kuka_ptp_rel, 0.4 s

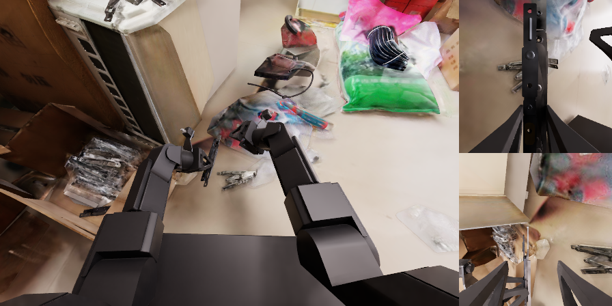R joints -22 -5 8 -56 -50 -5 55, 616 -9 214, 36 68 -65, -14 -64 -75, 55. L joints 12 0 3 63 34 -19 -66, 536 91 174, 24 -63 -74, -14 -78 61, 25. Torso joints 307. Base. Camera 220 23 794, 51 -1 -86, 2 -100 2

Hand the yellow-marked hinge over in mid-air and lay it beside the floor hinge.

R: PTP_REL {A1 -0.44, A2 0.01, A3 0.00, A4 2.28, A5 -0.72, A6 0.87, A7 -0.42}
R: GRIP(56.5)
L: PTP_REL {A1 1.56, A2 0.00, A3 -0.79, A4 -2.82, A5 0.42, A6 -1.53, A7 0.56}
L: GRIP(0.0)
